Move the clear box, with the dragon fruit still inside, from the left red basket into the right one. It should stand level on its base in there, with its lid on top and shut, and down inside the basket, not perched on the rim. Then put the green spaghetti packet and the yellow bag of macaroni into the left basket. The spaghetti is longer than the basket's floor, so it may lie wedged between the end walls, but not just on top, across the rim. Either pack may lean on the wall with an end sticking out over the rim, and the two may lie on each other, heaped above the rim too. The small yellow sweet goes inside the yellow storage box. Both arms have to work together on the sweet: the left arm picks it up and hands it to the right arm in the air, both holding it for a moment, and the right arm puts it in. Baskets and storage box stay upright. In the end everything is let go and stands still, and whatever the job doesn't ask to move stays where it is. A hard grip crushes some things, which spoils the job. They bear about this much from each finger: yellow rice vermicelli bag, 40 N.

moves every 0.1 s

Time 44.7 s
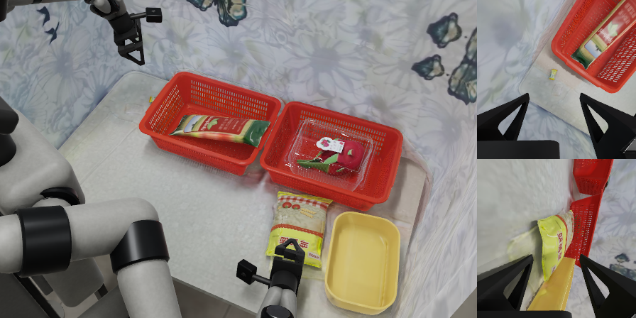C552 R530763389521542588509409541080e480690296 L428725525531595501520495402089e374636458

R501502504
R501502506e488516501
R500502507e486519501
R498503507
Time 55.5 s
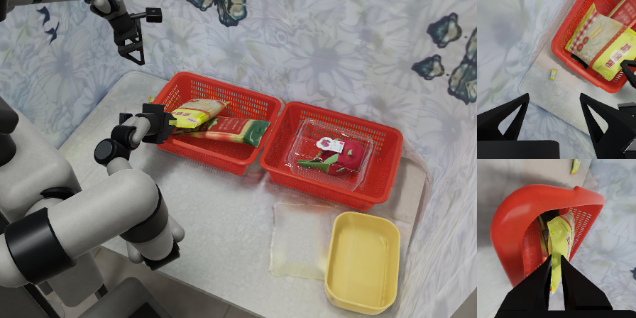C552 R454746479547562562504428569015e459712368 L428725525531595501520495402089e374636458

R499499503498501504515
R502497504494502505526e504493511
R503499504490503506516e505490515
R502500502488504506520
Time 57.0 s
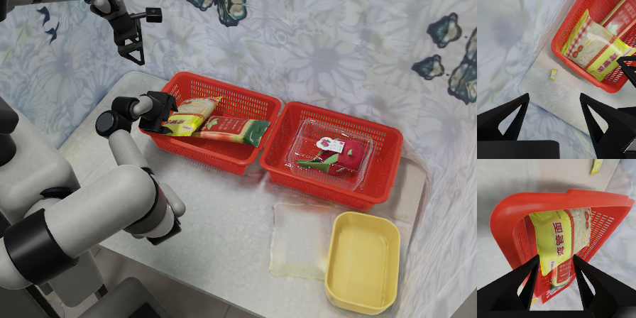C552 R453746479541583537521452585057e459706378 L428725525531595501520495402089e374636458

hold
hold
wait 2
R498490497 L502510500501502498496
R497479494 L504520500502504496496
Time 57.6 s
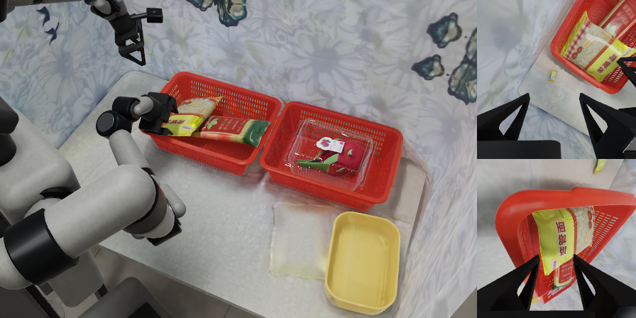C552 R453745477540585534522455586057e460705377 L430727524534594501517495402087e374637459

R503463488502500502500 L505536499503506494487
R510453484505499503500 L504546500503508494489
R533464476509500508509e544492467 L504550500503508494484
R552481469511501513509e548495448 L505551499503508493490
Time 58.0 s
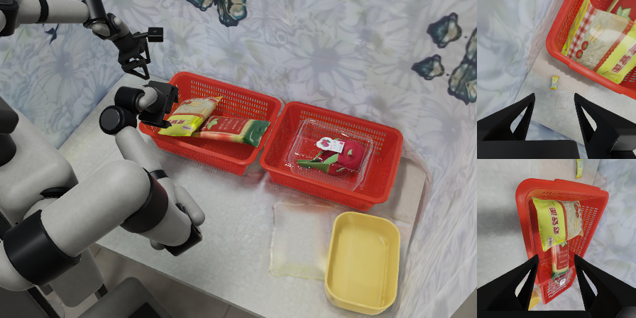C552 R459729470529585543527449582063e471704368 L432743525542591501506499400066e375647461

R570491465512502513511 L510550497503509492486
R565494464512501514507 L508549497503508493491
R552497467511500514509 L505538497502506495491
R545500470510500513506e510500447 L504528495501504497500
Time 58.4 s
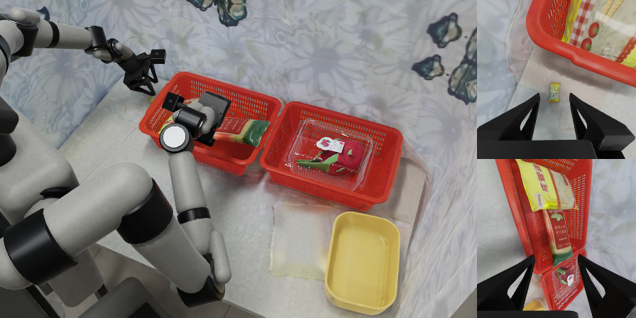C552 R485725459512581557540443572075e482705344 L434760524550587501496503400051e379660461

R529501479507499509505e508497463 L504514498
R520500485504499505500 L503503500
R504499495503498503500 L502498501
L501498501
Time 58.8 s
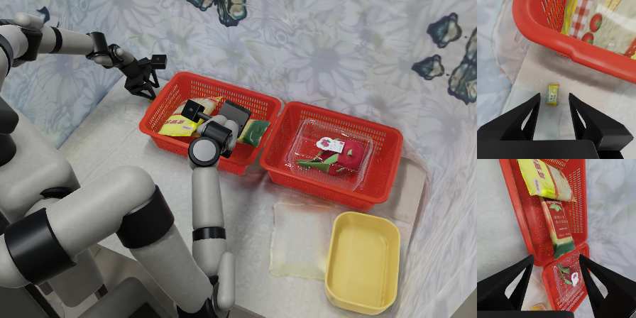C552 R493725454506579561544443569077e484704335 L434763524550586500496503400050e380663461

R497499501 L501499501
R498498501 L502499501
R498498501
hold
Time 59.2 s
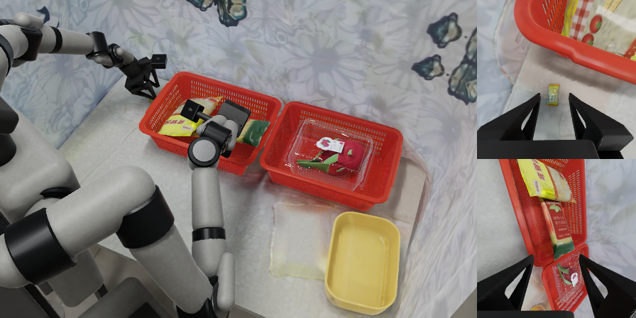C552 R493725454506578562544442569077e484705335 L435763524551586501496503400050e381663461

hold
hold
L501505501500502500500
L502509503500504500500
L502516501
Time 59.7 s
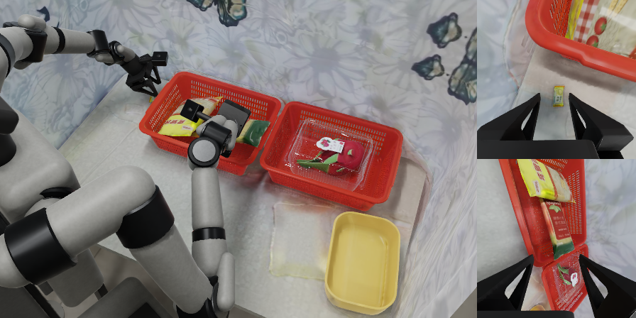C552 R492725454506578562544442569077e484705335 L435763527551586501493506400050e383665461

L501524494
L501524492
L502519494
L501513496499500500495
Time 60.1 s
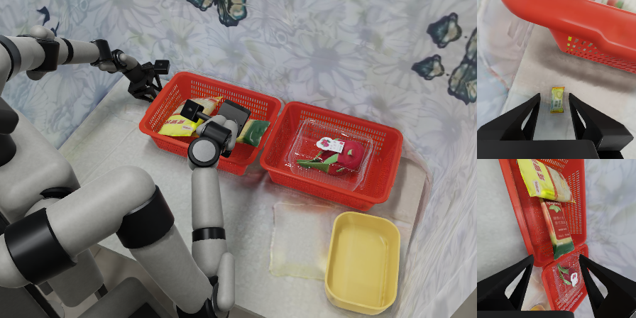C552 R492725454506578562544442569077e484705335 L436770526551586500492505400049e389671460

L500510496499500500495
L500506497499500500490
L499504498499500500490
L499502498499500500490
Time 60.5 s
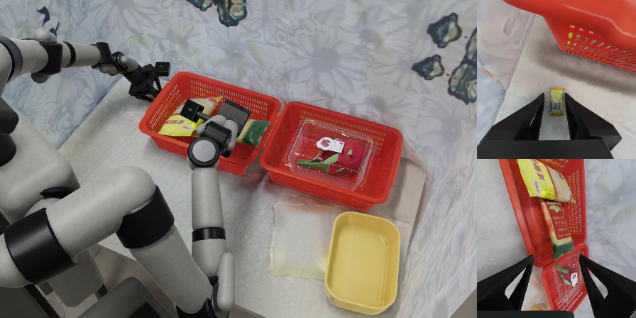C552 R492725454506578562544442569077e484705335 L436771526552586500492505400034e390672459

L499503497499500501490
L499503497499500501490
L499502497499500500490
L499502498499500500490
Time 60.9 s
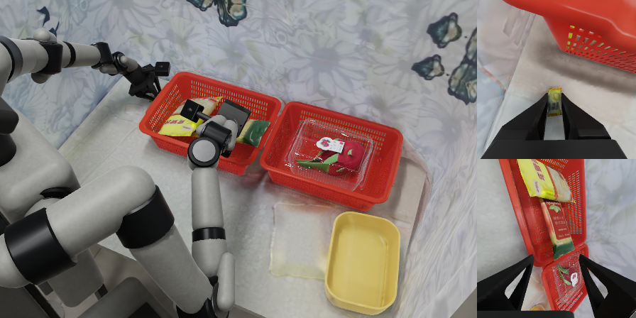C552 R492725454506578562544442569077e484705335 L436771526552586500493504400022e390672459

L499502498500500501492
L498502498500500501493
L499502499500500500495
L498503499499500500495
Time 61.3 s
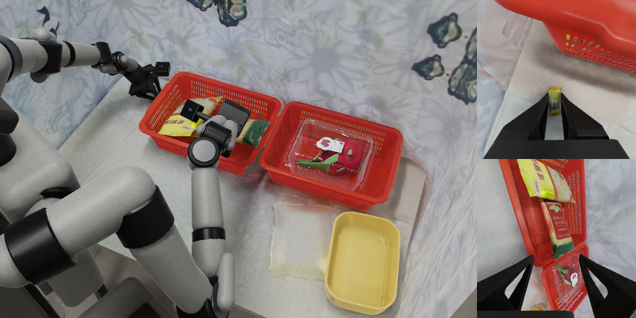C552 R492725454506578562544442569077e484705335 L436771525552586499492504400020e390672459

L499502499500500500505
L498501498
L498494499
L498488500
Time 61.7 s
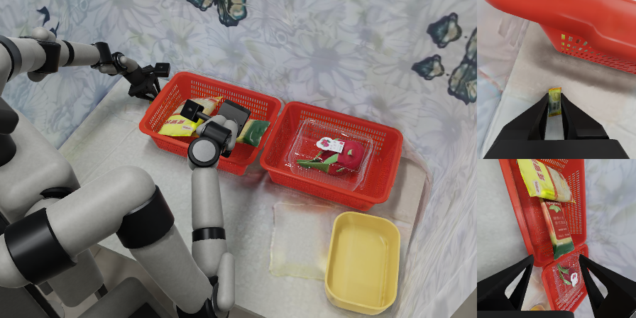C552 R492725454506578562544442569077e484705335 L436771524551586498491503400020e388671460

L499477503
L499467508
L501462512503498499500
L502464514503498499500
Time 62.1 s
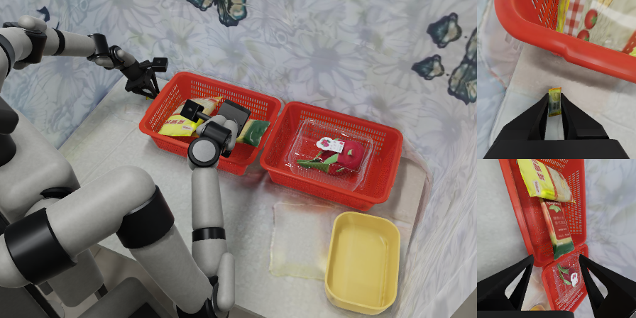C552 R492725454506578562544442569077e484705335 L435765522550586497491501400020e382664461

L502478510
L502488507
L503493504
L503493504
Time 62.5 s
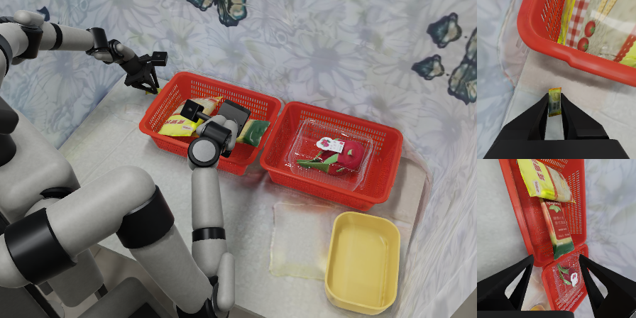C552 R492725454506578562544442569077e484705335 L435760524550586498492502400020e381661461

L503493504
L503493504
L502495503
L502496503
L502497503
L501498502
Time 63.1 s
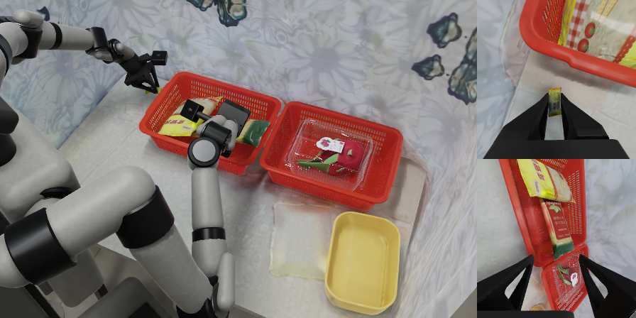C552 R492725454506578562544442569077e484705335 L435760524550586498492503400020e381661461

L501498501
hold
hold
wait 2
R502500495502501503500 L501490500
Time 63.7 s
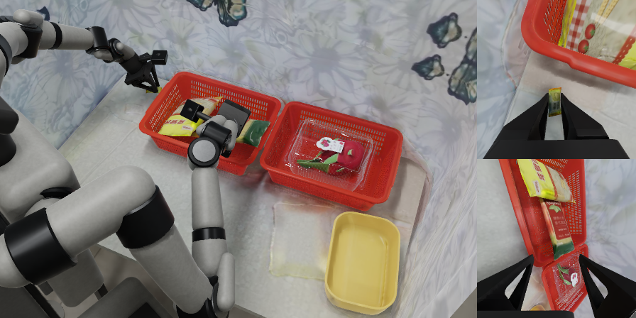C552 R492725454505578563544442568077e483705334 L436759524551586498492503400020e380660461

R505499490505501506500 L503479499
R511500483508502509500 L507460497500500499500
R511501479509502512500 L509449496
R510503477509502513500 L518445487498500498500
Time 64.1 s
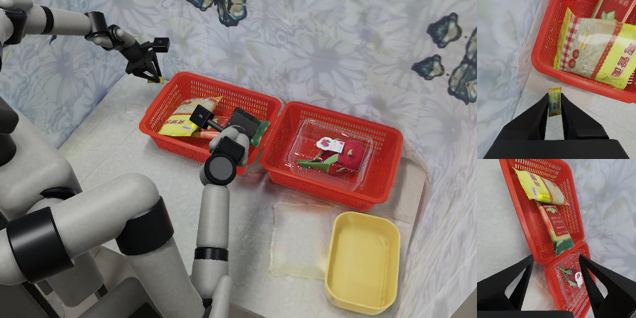C552 R496723448496570572554441560077e480708326 L440744522552585497492501400020e376650461

R509503478510502513500e488504472 L525447479495499497500
R509502478510502513500e488503474 L534462465491499495500
R510502477509501512500 L540475456489499494500
R510501478510501512500 L542487450488498495500
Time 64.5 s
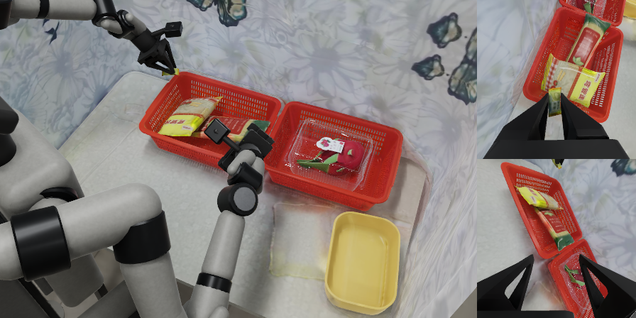C552 R500722439486556582565443550077e474710316 L454728508559580489495489401020e373641460

R510502478510502513500 L542493448487498495500
R511503478510503514500 L544494446487499494500
R511502479510502513500 L544493446487499493500
R511501479510502513500e485505491 L542494445486498493500
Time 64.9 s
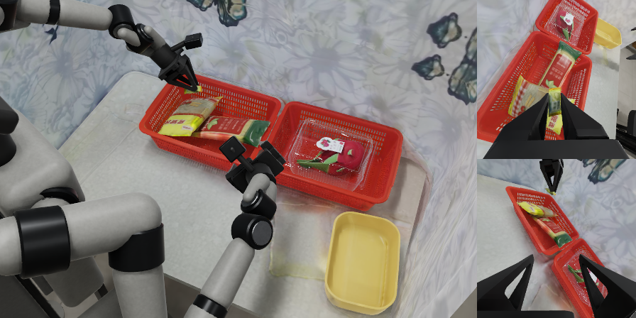C552 R505721431479540589576449541077e466713311 L472724488567570477497472404020e376642460

R512500479510502513500e486504492 L541495444485498493500
R512501479510502513500 L538500441484498493500
R512501479510502513500 L538500440484498492500
R508502483507501510500 L538500440483498491500
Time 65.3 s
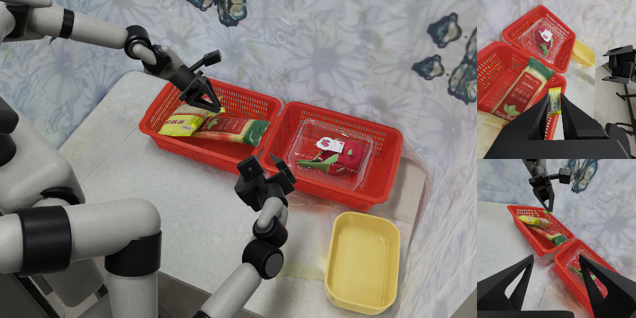C552 R509720423476522594585457532077e461715309 L488722465575556466496452412020e380648461

R506502488505501507500 L539499439483498491500
R503500494502500503500 L537500439483497491500
R502501497 L536500438483498491500
R501501499 L531501443484498492500
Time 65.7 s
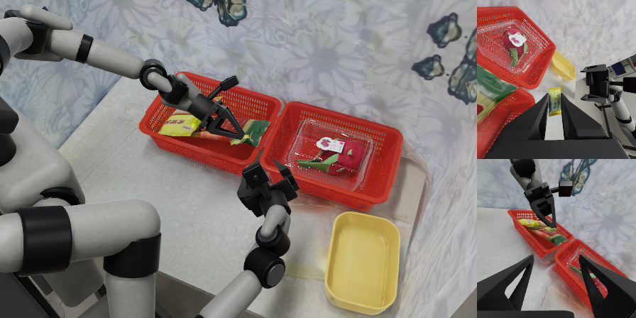C552 R510720421476518595587460530077e459716309 L503722442583538458493434425020e386659461

R501501499 L528500449486498493500
R501502499 L521500463490498494500
L515499475493499496500
L508499488496499498500
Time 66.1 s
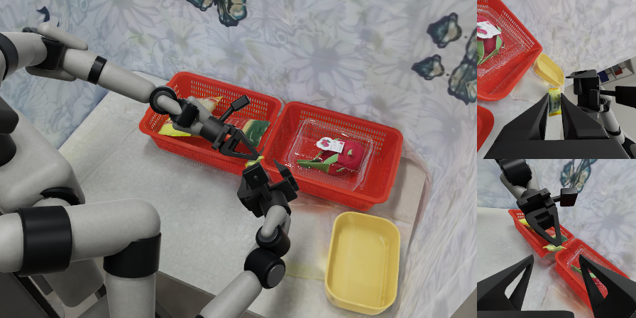C552 R510720421475519595587460530077e459716309 L510722429585527455489426434020e391667459

L504499498
L502500501
hold
hold
hold
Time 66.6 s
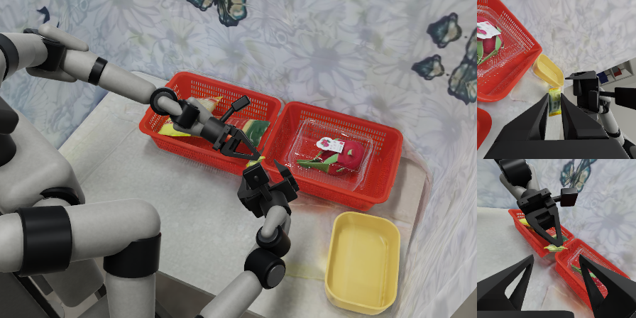C552 R510720421476519595587460530077e459716309 L510722429586527456489426434020e392668459

hold
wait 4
R499501505
R497502510
R496504516
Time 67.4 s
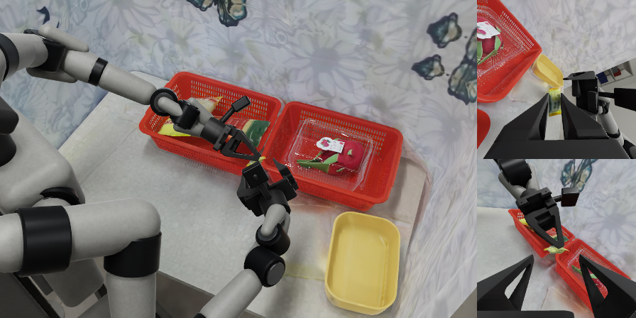C552 R510721423475519595587460531077e460716310 L511721428586526456489425434020e392668459

R496506520
R497505519501501500495
R497503516501501500495
R499501511500501500490
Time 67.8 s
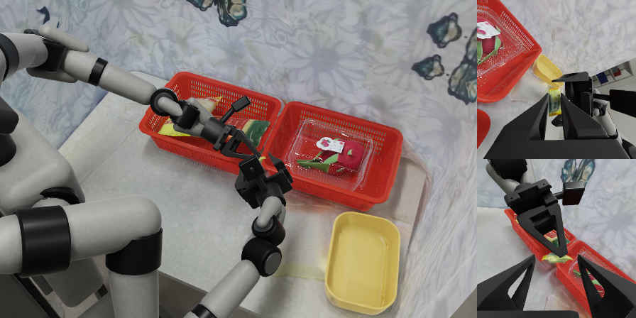C552 R508723429475519595587461530071e461717313 L511721428586526456489425434020e392668459

R499500508500500500490
R500499505500500500490
R499500503501500500490
R499500502500500500490
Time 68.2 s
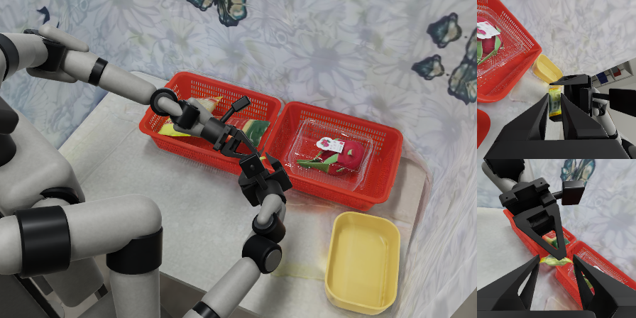C552 R508723430475519595587461530054e461717314 L511721428586526456489425434020e392668459

R499500502500500500490
R498499502500500500491
R498499502500500500493
R499500502500500500495
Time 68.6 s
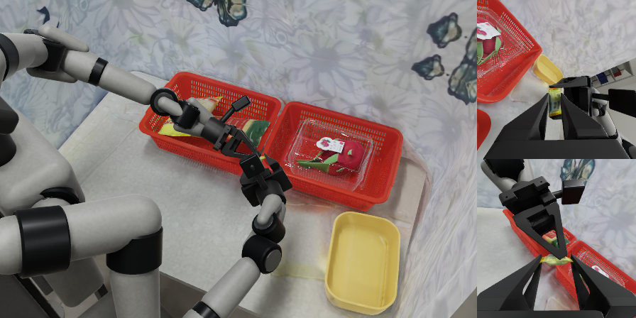C552 R508724430475519595587461530049e461717314 L511721429586526456489425434020e392668459

R499499502500500500495
R499499501500500500505
hold
hold
hold
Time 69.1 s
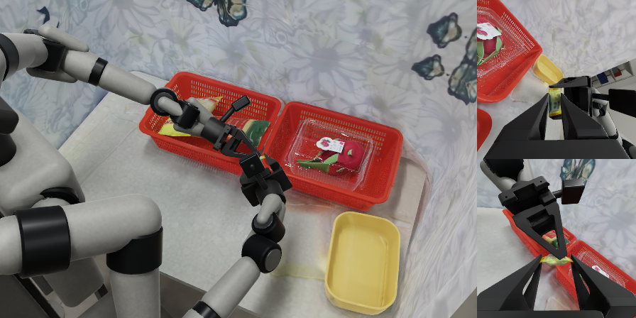C552 R508724430476519595587461530049e461717314 L511722429586526456489426434020e392668459

L499500499500500500514
L499500500500500500510
L500500500500500500506
R502502499
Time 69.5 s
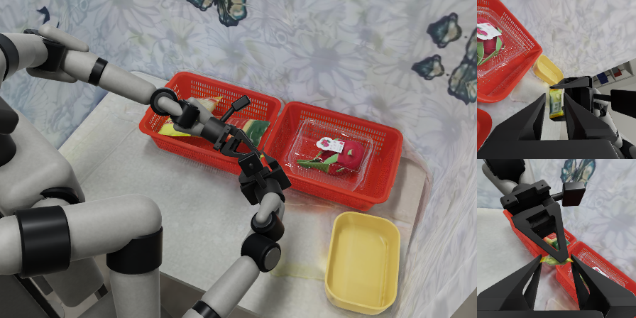C552 R508723430475519595587461530049e461717314 L511722429586526456489426434031e392668459

R502502499
hold
L499500500500500500510
L499499501500500500510
L494498503500500500511
L490497505500500500506
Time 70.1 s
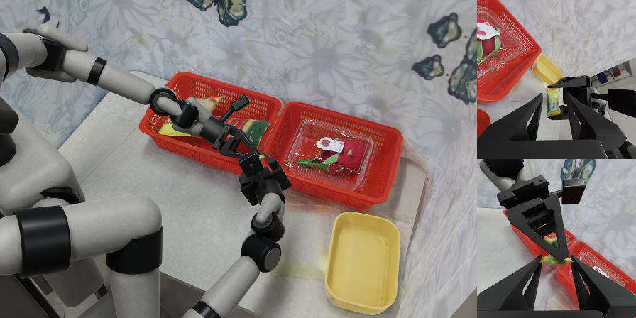C552 R508723430475519595587461530049e462717314 L510721429586526456489425434043e390667459

R506501495497500499500 L481495511500500500508
R511502491494499498500 L475494515500500500506
R522503484487498495500 L469490519
R528503479484497494500 L466489522
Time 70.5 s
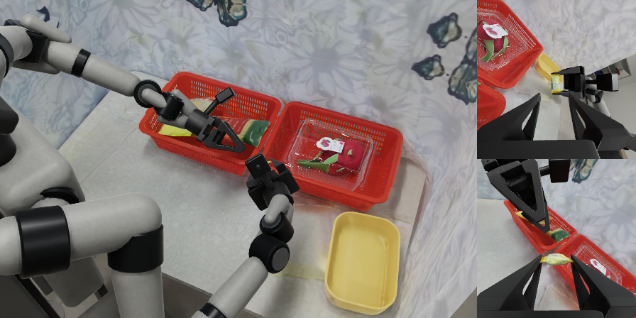C552 R514725426475531592585461536049e466713312 L499719434586526456489425435049e382663461

R537504472479496493500 L469490519
R540507469476495493500 L473492517
R544505467474495491500 L482493511
R545504466474496490500 L488495506
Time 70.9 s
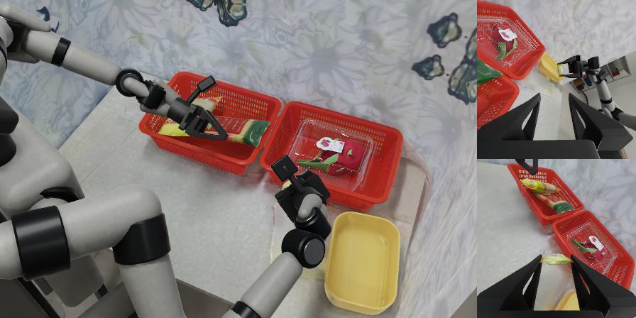C552 R527728416474557578579467551049e478704310 L491716439586526457490425434049e374657461

R546507465474496490500 L494497502
R545510466474496492500 L497498499
R541517467475495493500e531460509 L499498499
R542518468476495491500e527463513 L499498499
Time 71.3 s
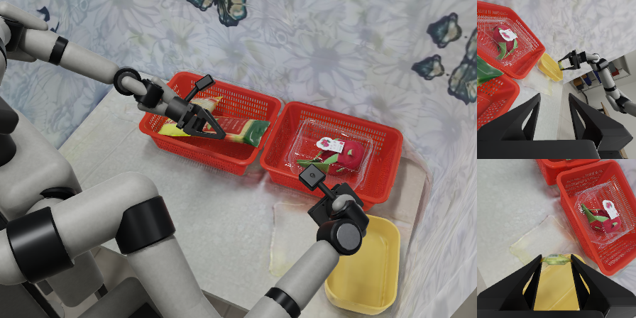C552 R548735400480586547572480567048e492688313 L489716440586526456489425434049e373656461

R541524469477496491500
R537528473479496492500
R528537481483497495500
R522542486486497497500e509498534
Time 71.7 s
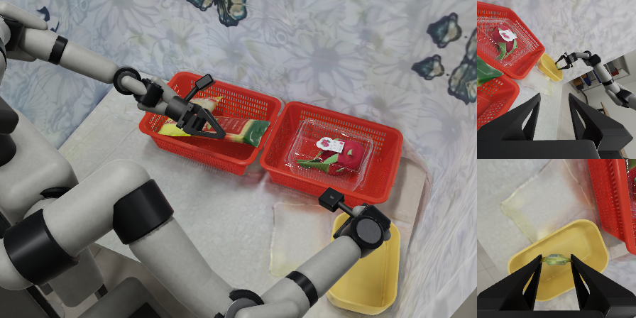C552 R562750388488597519567493574048e498683323 L489715440586526456489425434049e372656461

R518543489489497497500e508498537
R519538492491497496500
R512530498494498497500
R503526506
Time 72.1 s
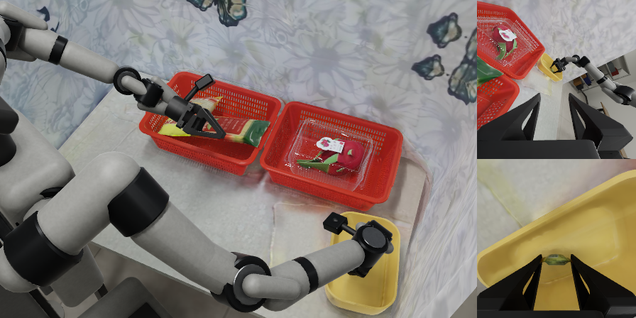C552 R568766383491599506565501576048e499683337 L489715440586526456489425434049e372656461

R501518508
R501513506
R501505505
R500500506
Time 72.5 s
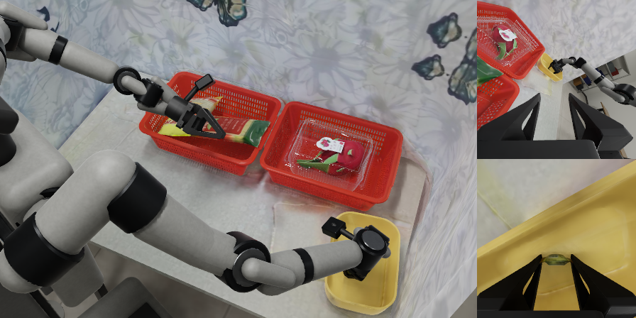C552 R568771383491599506565501576048e499683345 L489715440586526456489425434049e372656461

R500498504
R500499504
R500500502
hold
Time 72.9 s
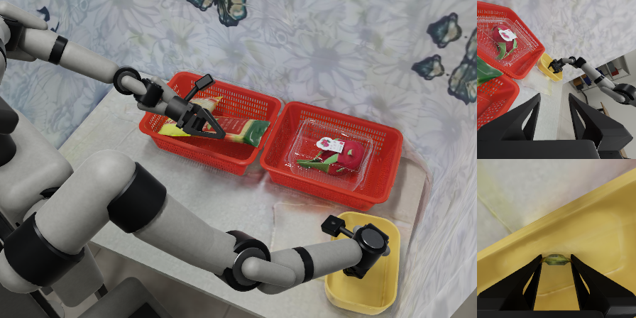C552 R568771384491599507565501576048e499683345 L489715440586526456489425434049e372656461

hold
hold
hold
R501499501500500500514
R500500501500500500508
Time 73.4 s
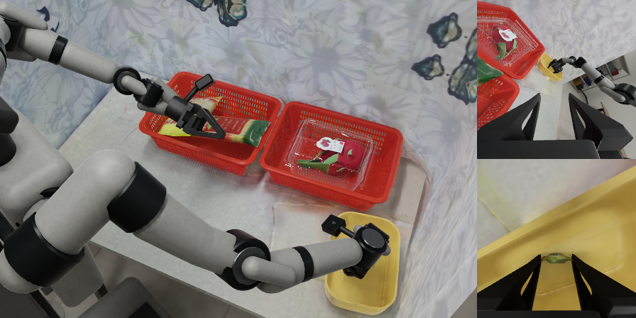C552 R569770385492599507565500576055e499683345 L489715440586526456489425434049e372656461

R499500501500500500513
R499500499500500500507
R500493498500500500505
R499488496
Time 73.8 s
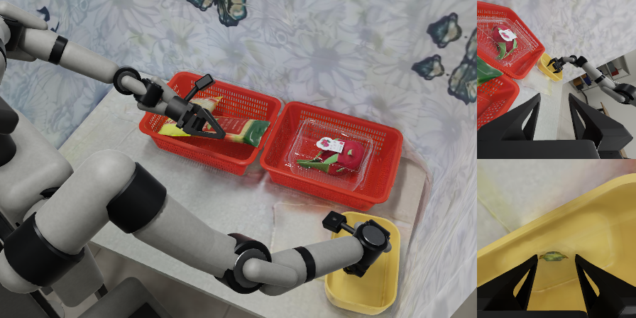C552 R569768386493599508564498576064e500683344 L489715440586526456489425434049e372656461

R499476495
R499468492
R500459492
R499456491
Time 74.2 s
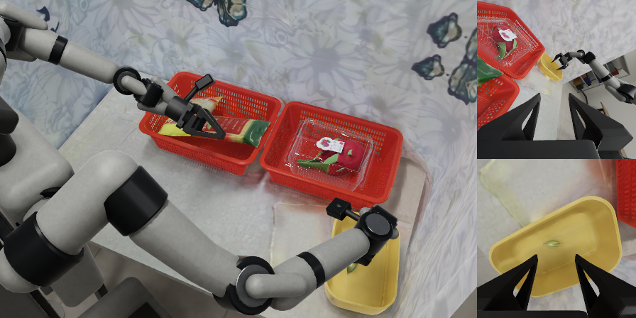C552 R569752387493599509564497576064e501678332 L489715440586526456489425434049e372656461

R498460493
R498465493e504473486
R497477495e504476492
R501481497
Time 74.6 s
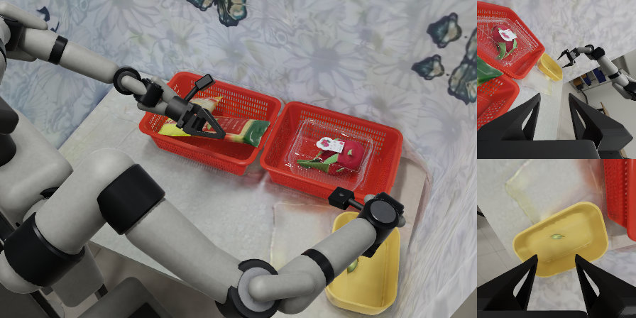C552 R568740385492599507564499577064e502670326 L489715440586526456489425434049e372656461

R502489499
R499498499
R497502499
R496503499
R497503498
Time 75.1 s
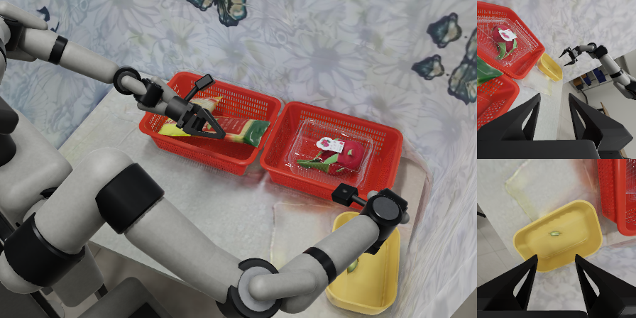C552 R570738385493599508565498576064e503668326 L489715440586526456489425434049e372656461

R497502499
hold
hold
hold
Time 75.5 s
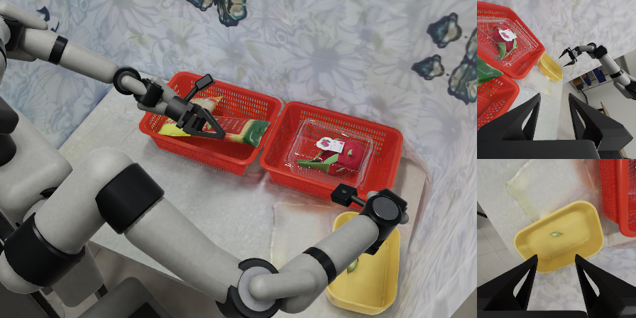C552 R569738385493599507565499576064e503668326 L489715440586526456489425434049e372656461

hold
hold
hold
hold
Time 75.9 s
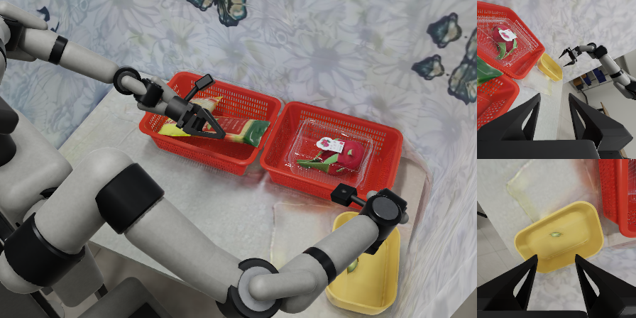C552 R569738385492599507565499576064e503668326 L489715440586526456489425434049e372656461

hold
hold
hold
hold
